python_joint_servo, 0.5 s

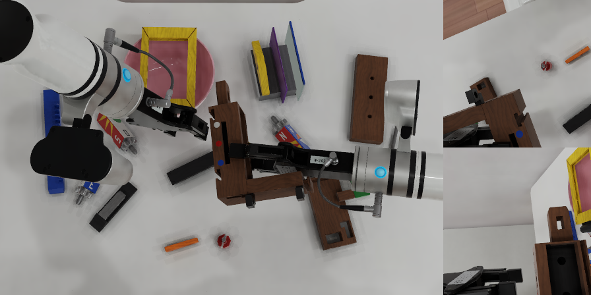R joints 40 90 -158 -42 7 -65 135, 357 -26 207, 15 96 -25, -3 -25 -97, 52. L joints -68 -78 132 68 -103 -70 152, 384 53 248, 0 -43 -90, 23 88 -42, 38. Camera 165 5 950, 27 0 -96, 0 -100 0
right.servo_j([0.705, 1.571, -2.765, -0.729, 0.117, -1.134, 2.360])
right.gripper.move(0.052)
left.servo_j([-1.189, -1.356, 2.296, 1.186, -1.804, -1.228, 2.654])
left.gripper.move(0.038)

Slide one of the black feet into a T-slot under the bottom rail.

right.servo_j([0.609, 1.581, -2.824, -0.663, 0.240, -1.310, 2.811])
right.gripper.move(0.011)
left.servo_j([-0.931, -1.359, 2.169, 1.151, -1.833, -1.212, 3.548])
